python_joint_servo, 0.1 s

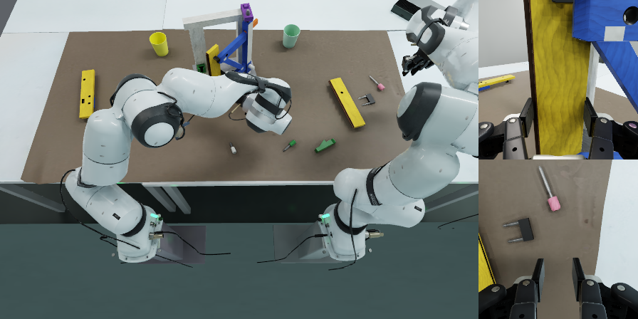R joints -28 -2 -1 -119 4 122 -33, 505 -655 186, 10 0 -99, 8 -100 0, 31. L joints -43 33 -25 -105 85 67 -140, 501 91 171, 65 76 0, 76 -65 1, 57. Camera -226 3 1034, 40 0 -92, -1 -100 0
right.servo_j([-0.487, -0.036, -0.011, -2.072, 0.061, 2.122, -0.582])
right.gripper.move(0.031)
left.servo_j([-0.748, 0.574, -0.445, -1.834, 1.492, 1.161, -2.448])
left.gripper.move(0.057)

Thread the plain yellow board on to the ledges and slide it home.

right.gripper.move(0.032)
left.servo_j([-0.750, 0.577, -0.444, -1.829, 1.490, 1.160, -2.449])
left.gripper.move(0.017)
